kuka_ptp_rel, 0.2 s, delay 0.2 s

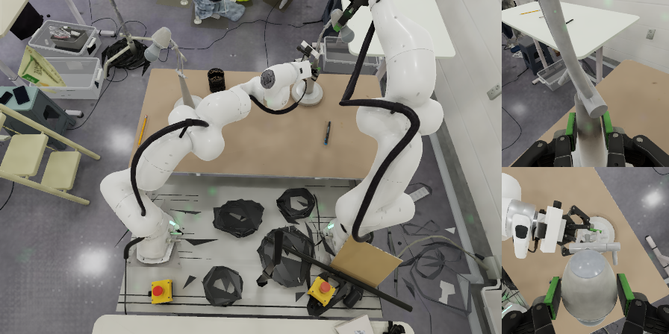R joints 5 20 -7 -54 21 81 -51, 648 -311 418, 10 31 -95, 86 -51 -8, 62. L joints -45 54 -2 -65 -9 185 11, 673 -272 178, 62 -66 -42, -73 -68 0, 29. Camera -293 16 1123, 43 -1 -90, 2 -100 2

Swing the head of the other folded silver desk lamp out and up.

R: PTP_REL {A1 -0.03, A2 -0.03, A3 0.00, A4 -0.07, A5 0.07, A6 0.07, A7 -0.03}
R: GRIP(44.7)
L: PTP_REL {A1 0.00, A2 0.04, A3 0.01, A4 0.08, A5 0.00, A6 -0.04, A7 0.00}
L: GRIP(14.6)
